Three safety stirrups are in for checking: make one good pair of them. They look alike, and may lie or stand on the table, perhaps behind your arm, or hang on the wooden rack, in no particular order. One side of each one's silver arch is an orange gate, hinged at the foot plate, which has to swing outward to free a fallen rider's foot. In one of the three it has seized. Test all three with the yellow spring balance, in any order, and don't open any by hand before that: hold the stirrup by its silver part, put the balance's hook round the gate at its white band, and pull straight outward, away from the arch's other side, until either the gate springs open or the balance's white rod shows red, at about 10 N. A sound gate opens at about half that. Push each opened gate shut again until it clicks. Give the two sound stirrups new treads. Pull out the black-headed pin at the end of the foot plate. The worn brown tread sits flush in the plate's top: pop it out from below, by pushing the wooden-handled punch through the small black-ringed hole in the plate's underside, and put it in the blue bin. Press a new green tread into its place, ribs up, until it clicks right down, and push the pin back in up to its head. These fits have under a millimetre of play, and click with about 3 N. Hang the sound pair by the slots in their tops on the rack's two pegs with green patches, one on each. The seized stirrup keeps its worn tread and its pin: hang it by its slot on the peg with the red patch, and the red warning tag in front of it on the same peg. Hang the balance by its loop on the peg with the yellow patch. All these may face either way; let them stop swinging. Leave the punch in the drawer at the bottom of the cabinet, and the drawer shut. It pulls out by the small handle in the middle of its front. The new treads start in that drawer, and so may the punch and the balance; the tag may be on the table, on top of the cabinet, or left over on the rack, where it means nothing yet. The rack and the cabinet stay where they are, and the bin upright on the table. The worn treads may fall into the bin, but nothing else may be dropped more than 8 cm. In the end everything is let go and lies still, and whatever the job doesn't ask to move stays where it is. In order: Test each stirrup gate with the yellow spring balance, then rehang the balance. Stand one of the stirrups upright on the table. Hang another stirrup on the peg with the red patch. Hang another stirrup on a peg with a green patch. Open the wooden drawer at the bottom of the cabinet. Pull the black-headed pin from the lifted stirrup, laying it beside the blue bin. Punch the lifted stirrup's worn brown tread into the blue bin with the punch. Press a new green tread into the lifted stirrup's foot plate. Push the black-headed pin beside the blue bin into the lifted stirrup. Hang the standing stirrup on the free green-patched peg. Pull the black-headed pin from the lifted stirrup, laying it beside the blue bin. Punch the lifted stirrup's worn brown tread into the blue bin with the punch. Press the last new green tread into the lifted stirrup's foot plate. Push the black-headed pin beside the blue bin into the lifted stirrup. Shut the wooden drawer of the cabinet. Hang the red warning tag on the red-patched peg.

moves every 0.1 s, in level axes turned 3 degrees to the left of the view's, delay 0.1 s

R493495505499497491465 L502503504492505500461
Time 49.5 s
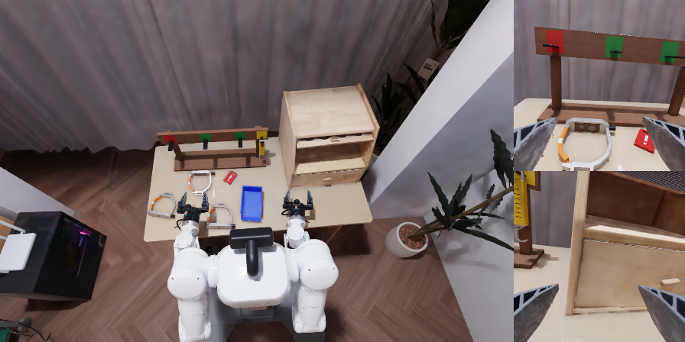C534 R554614334516519597598483487086e541591194 L426603335506511599599491495086e434589194

R486489510497495483465 L503506509485510499462
R477480518496491473478 L502502516481517502474
R471473522496488465500 L503505519476523505493
R465469526495486458500 L502505519477527511500
R463467528495485454500 L503507517480529515500
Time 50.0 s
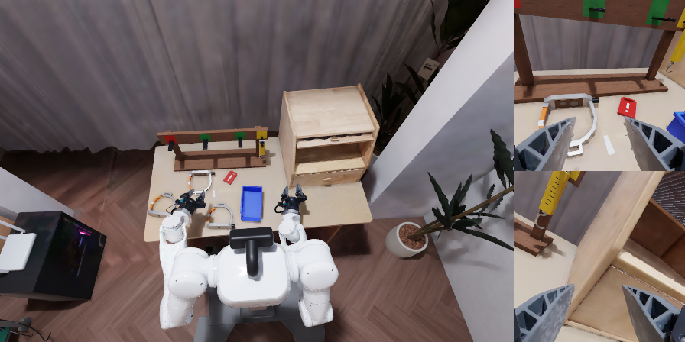C534 R545608341512521597580440503052e551593202 L429608340532544584595489469048e414588208

R463468529496485453500 L507513511483531518500
R466471529496485452500 L509515506485533519500
R468478529495484452500 L513519498486535521500
R472481530496484451500 L514519494488537522500
R476486530497485451500e519482560 L519521489489538521500
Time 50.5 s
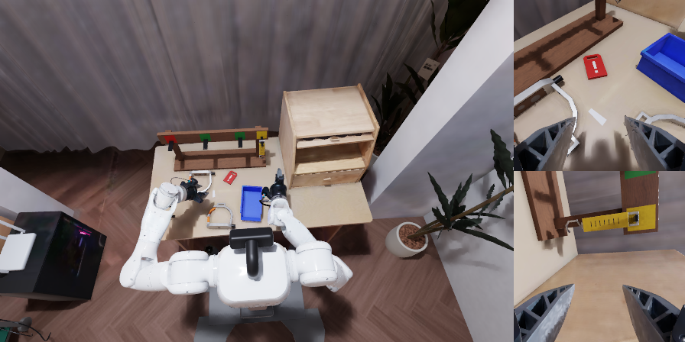C534 R528596355505525597503403525052e574592233 L435616341549578539562500421048e386570239

R478489530497485451500e506484551 L519520487489538521500
R479495529496485453500 L520518487489535518500
R481496530496484452500 L520516489490532515500
R484498529497485453500 L514512493492524511500e518485539
R485498528498485454500 L510508495493517508500e514483531
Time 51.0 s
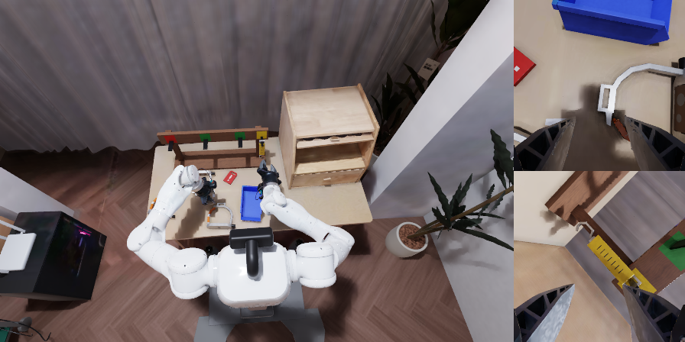C534 R516594369500530595422441519052e579582259 L445626334532595495504493400048e391561265

R487499524498487461500 L501504499496508505500
R488498520498489468500 L501502500499503501500
R491498514498492477500
R493498511499494484500 Le496487504
R497498506500497492500 Le496487504
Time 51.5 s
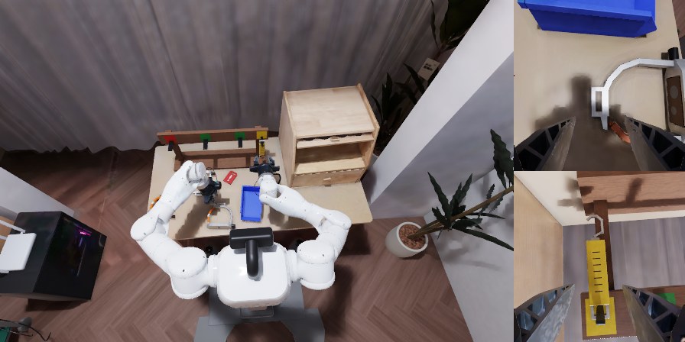C534 R511594378500534594400493502052e578574272 L446627333526596487493488401048e394558272

R499499502e498502499 L496499501
Re499504497
hold
hold
hold
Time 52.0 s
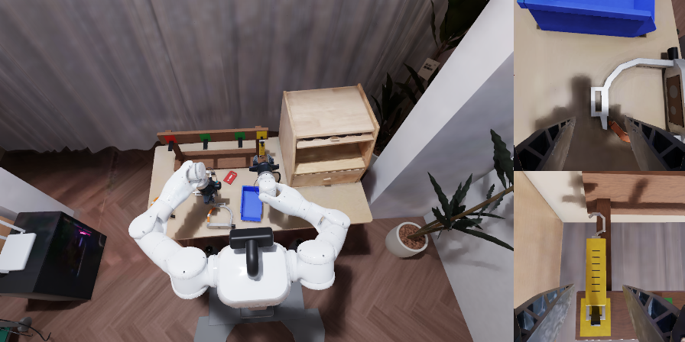C534 R510594379500534594400500500052e577573273 L446627333526596487493489401048e393555273

hold
hold
hold
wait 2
R501504509500501500500 L503509499500499501500
R501507518500503500500 L506518498500499502500
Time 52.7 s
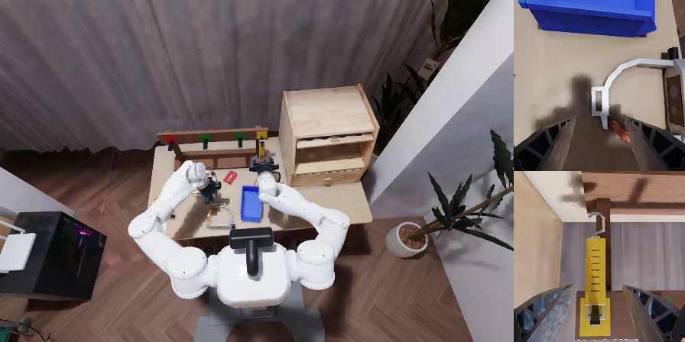C534 R510594380500534594400500500052e576573273 L446627333526596488493489401048e393555273

R502507522501504500500 L507523495
R501507522 L506523495499500502500e505501505
R502508520500502500500 L505521496e505499506
R502506518 L505518497
R500504516 L504517498
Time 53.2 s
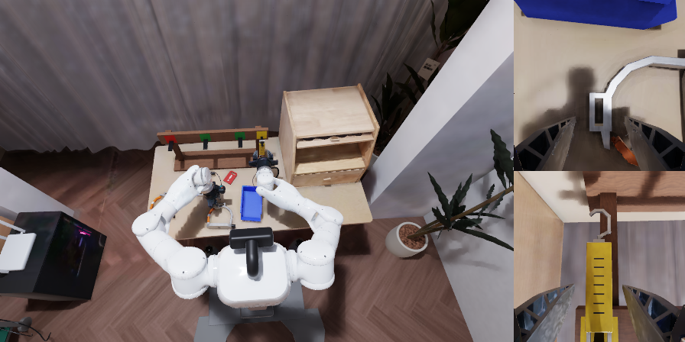C534 R511598390504534594400500504052e570574277 L449637332524596488495488401048e395556274

R501504516 L505517497
R500502509 L503510498
R500500503 L501504498
R499499500500500500460 L500501500500500500460
R500499501500500500460 L500501500500500500460
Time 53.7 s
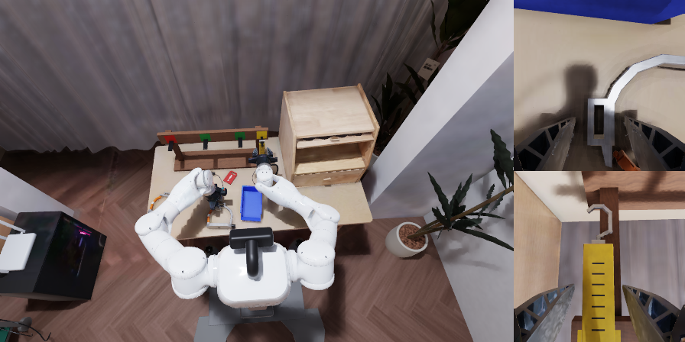C534 R511600394504534594400500505052e568573279 L450642331524596487495488401048e397558274

R500499501500500500461 L500501500500500500465
R500499500500500500470 L500501499500500500475
R500499500500500500470 L500501499500500500475
R500499500500500500470 L500501499500500500475
hold
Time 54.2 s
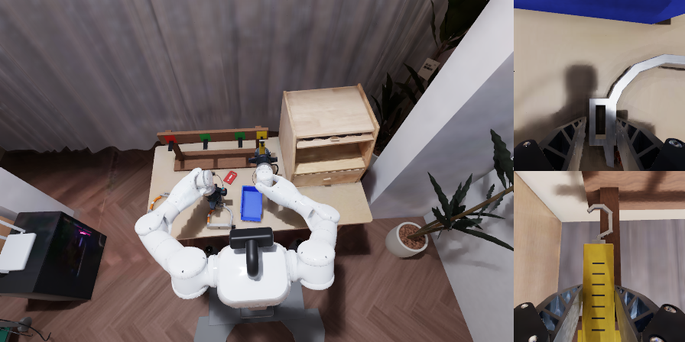C534 R511600394505534594400500505030e567573279 L450642331524596487495488401026e397558274

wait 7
R500497500
R500494500
R500494500
R500497501
R500499492
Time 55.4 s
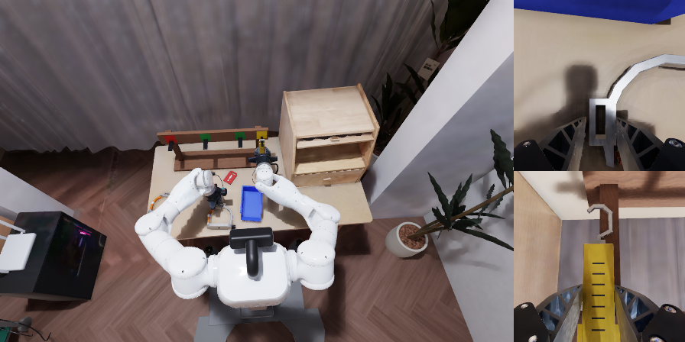C534 R511598394504534594400500505030e568573280 L450642331524596487495488401026e397558274

R500500482
R500502477
R500502476 Le499493504
R500501475 L500488500e496487503
R499501473 L500476500500502500490
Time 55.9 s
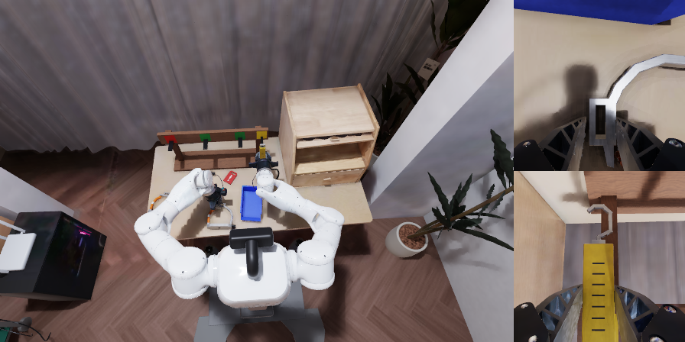C534 R511597385505534594400500505030e573574275 L450642331524596487495488401026e395557274

R497499466499494503490 L503465502508510497490
R494496460498488507490 L505463502515518495490
R489483456497484511490 L510461499522528495490
R483472454496481513490 L517459497527535495490
R478461457496481512490 L525458492530537497490
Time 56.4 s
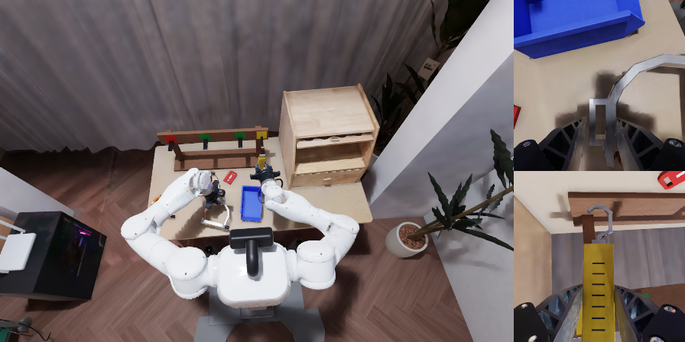C534 R508595369488537592401491491030e584573267 L451628331526596499471507405026e388550270

R478458462496483511490 L530458490531537499490
R474453466496483512490 L538458487530538501490
R474452469496483511490e511489494 L541459486530537504490
R473449473496482511490e508490498 L546462487531537507490
R472449475495481513490 L548466488531536510490
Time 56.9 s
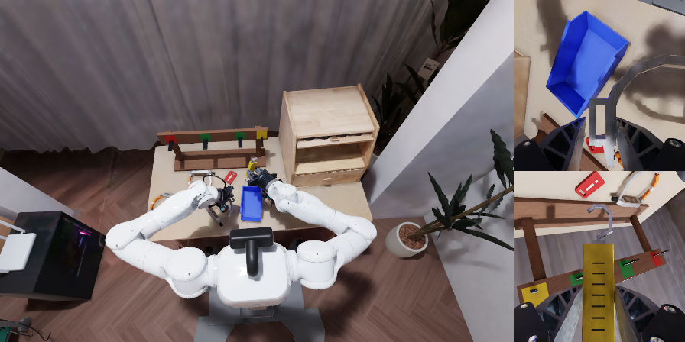C534 R493573347447539575416466458030e596564261 L468607327537587533418547468026e381543261

R479457485493477514490 L549473492530536513490
R485466493491474515490 L549479495529536516490
R505490514493482511490 L541488502524532518490e523511529
R515509525495488508490 L533495508519528519490e526510530
R518520526496495504490 L522497513512520516490
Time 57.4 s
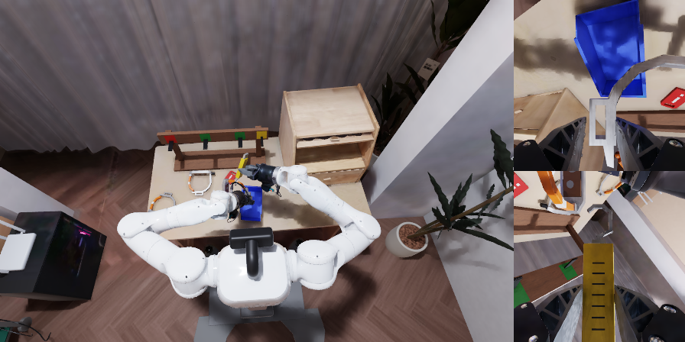C534 R485558342415530542448443436030e598559263 L491597325540577549412519543026e388545271

R515518522 L516496513507515514490
R507509510 L507495510504507508490
R502504504 L502496506502501502490
L499498503
L500498502
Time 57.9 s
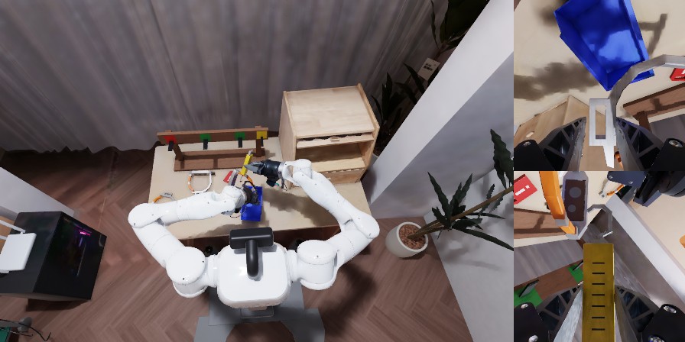C534 R489563348413529540451440437030e597560263 L496597328537579549419501559026e395545279

L500497502
L500497502
L500498502
L500498501
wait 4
R505506504
R509511509499501501490
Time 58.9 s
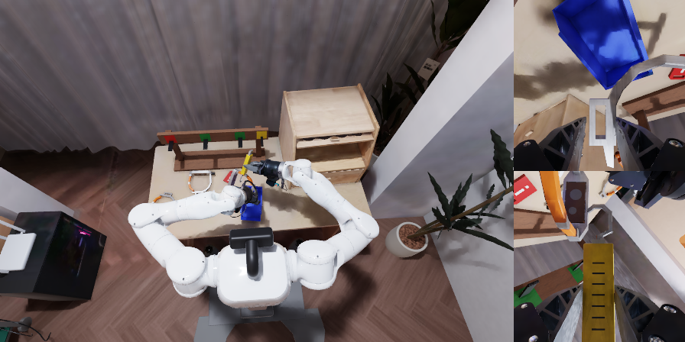C534 R490564349413529539451440436030e597560263 L496596329537579549419501559026e395545279

R511514513
R511514514
R510507513
R509500513
R507492511
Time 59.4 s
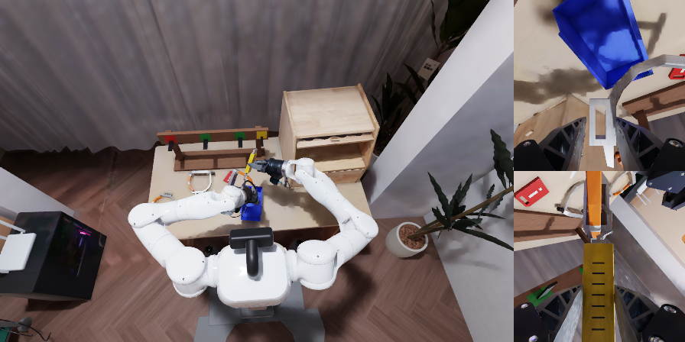C534 R494570354413529540451439438030e596561264 L496596329537579549419501559026e395545279

R505490509
R504489506
R504489506
R505489507
R505489508
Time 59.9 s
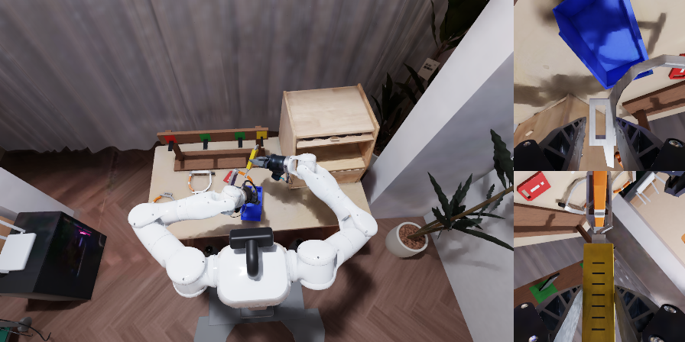C534 R496566357413529539451439438030e596559266 L496596329537579549419501559026e395545279

R506489508
R506488508
R506490507
R504493506
R502498502
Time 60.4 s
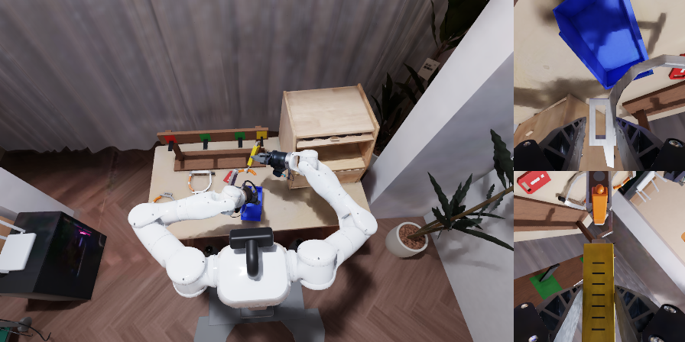C534 R498563359413529540451439438030e595558267 L496596329537579549419501559026e395545279

hold
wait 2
R498505496
R495512492
R491516487
R489515485
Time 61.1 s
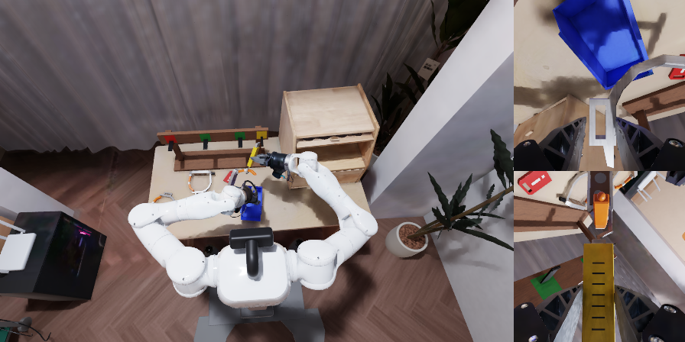C534 R497564359413529541451439438030e596559266 L496596329537579549419501559026e395545279

R490514485
R491515486
R493513490
R494512492
R495510493
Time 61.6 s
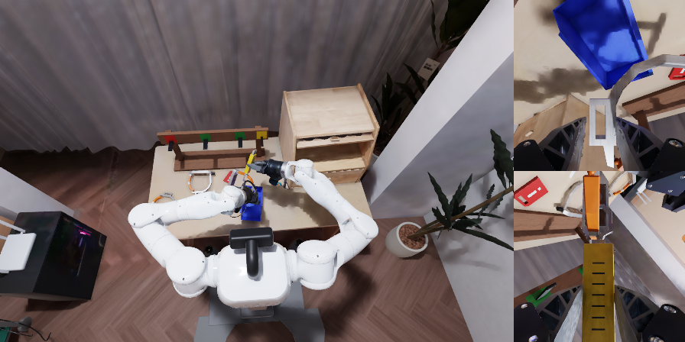C534 R493570353413528541451439438030e596561263 L496596329537579549419501559026e395545279

R495511492
R497507494
R497506495 L501499501
R497506495 L501499501
R497506495 L501499501
R497506495
R497506495
R497506495
R497506495
R497506495
R497506495
R499498497
R500491500
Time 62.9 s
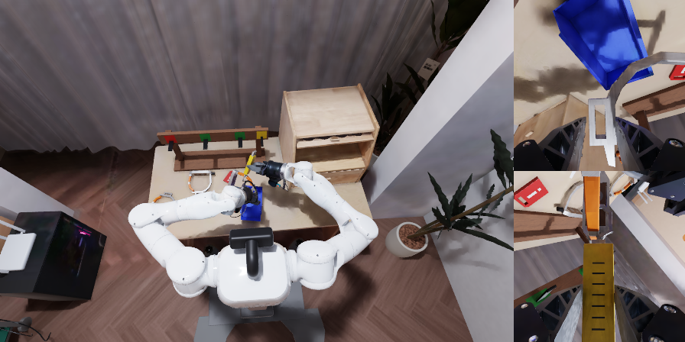C534 R493571352413528541451439438030e597562262 L496596329537579549419501559026e395545279

R495482494
R490475488 L500502498
R488474484 L490508494498497495490
R491477487 L480512491498494490490
R495486493 L464517487496489485490
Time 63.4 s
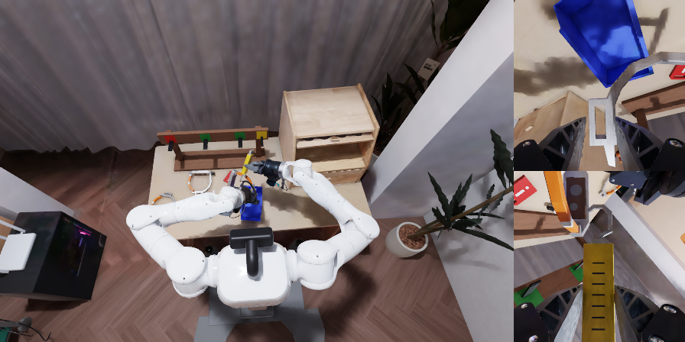C534 R490563348413529540451439438030e597560263 L494596329540576551418505556026e391545274

R498494497 L458516483496486481490
L446513484496482479490
L443509483496481477490
L439503487497480477490
L439499489497480477490
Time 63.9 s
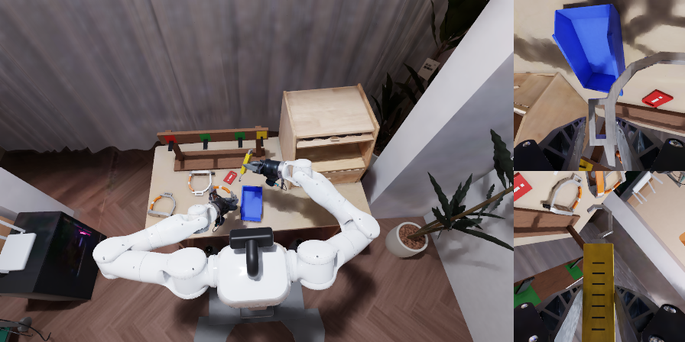C534 R489560347413529540451439438030e597560263 L470601323550561561414541530026e374538244

L439495493498479476490
L438494496498479475490
L437495499499479473490
L436495502501478471490
L442502502502479468490e500495502
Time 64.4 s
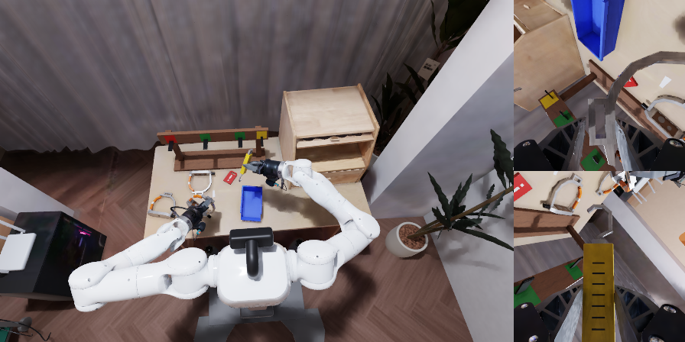C534 R489560347413529540451439438030e597560263 L439596322549537579439579501026e371523223

L447507503504480465490e498508514
L463519501505484468490
L476526500506487471490
L490530499503493481490
L495531498501497492490
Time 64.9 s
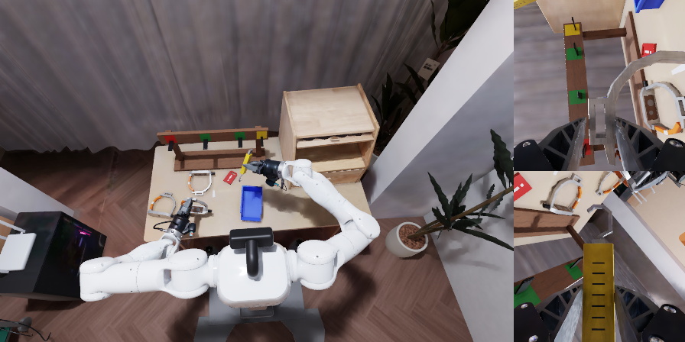C534 R489560347413529540451439438030e597560263 L420601324535504593492600499026e371531229

L497523498
L499517498
L498508499
L499503499
hold
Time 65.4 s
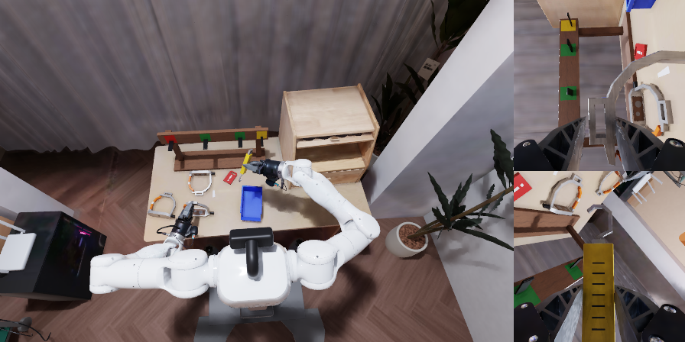C534 R489560347413529540451439438030e597560263 L420609324534502594496600500026e372539234

hold
hold
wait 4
L499500500500500500520
L499500500500500500520
L500500500500500500517
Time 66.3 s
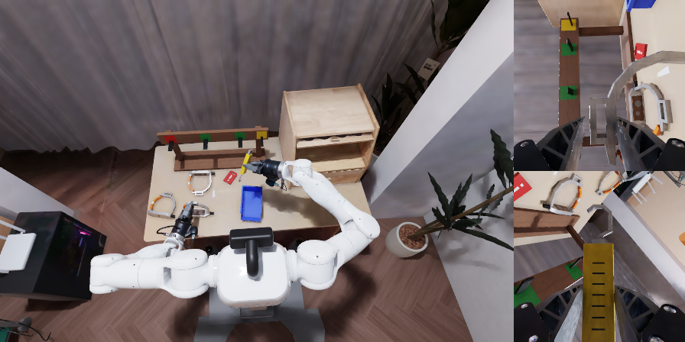C534 R489560347413529540451439438030e597560263 L420609324534501594496600500035e372539234

hold
hold
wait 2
L496500488
L491500476
L489498468492502499500
